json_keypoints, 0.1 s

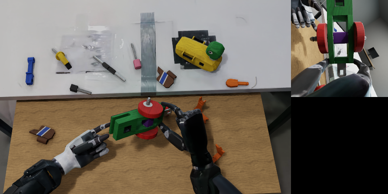R 443 -48 107, 54 82 -19, 56 -18 81, 51, tips 0 95 172, 1 163 187, -13 98 116, -31 103 119, -51 105 116. L 398 91 85, 41 -69 60, 72 -17 -67, 70, tips 35 78 178, 36 160 184, 37 94 119, 53 96 115, 70 102 111. Camera 126 -17 905, 42 2 -91, 4 -100 0
{"right": {"points": [378.7, -146.0, 129.8, 423.6, -41.4, 77.7, 463.3, -53.9, 135.6], "thumb": [0.3, 95.2, 172.0], "index": [1.2, 163.1, 187.3], "middle": [-13.1, 97.9, 116.4], "ring": [-30.8, 102.8, 119.0], "little": [-51.4, 104.5, 115.5]}, "left": {"points": [349.1, 173.2, 12.4, 430.1, 83.6, 54.8, 365.6, 98.4, 115.1], "thumb": [35.3, 78.2, 177.8], "index": [35.7, 160.0, 184.4], "middle": [37.2, 94.0, 118.8], "ring": [53.3, 96.3, 114.9], "little": [70.4, 102.2, 111.4]}}

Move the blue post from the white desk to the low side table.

{"right": {"points": [378.7, -146.0, 129.8, 437.4, -45.8, 97.9, 449.4, -49.6, 115.4], "thumb": [0.7, 94.5, 172.2], "index": [1.2, 162.5, 187.3]}, "left": {"points": [347.7, 216.7, 17.3, 434.4, 127.6, 46.9, 373.1, 132.3, 109.7], "thumb": [35.3, 78.3, 177.7], "index": [35.8, 159.7, 184.5]}}
